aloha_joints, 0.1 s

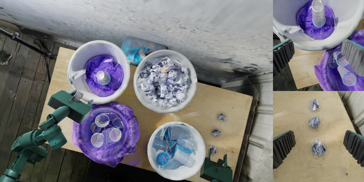R joints -109 70 105 -114 8 55 18, 472 -463 110, 71 -9 -70, -8 -100 5, 80. L joints 28 80 -59 -81 -30 113 -33, 560 279 334, 34 -8 -94, -23 -97 0, 79. Camera 623 47 1384, 4 1 -100, 30 -96 0
[0.481, 1.398, -1.034, -1.410, -0.518, 1.964, -0.575, 0.98, -1.904, 1.222, 1.826, -1.998, 0.147, 0.967, 0.323, 1.00]

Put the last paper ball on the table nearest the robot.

done
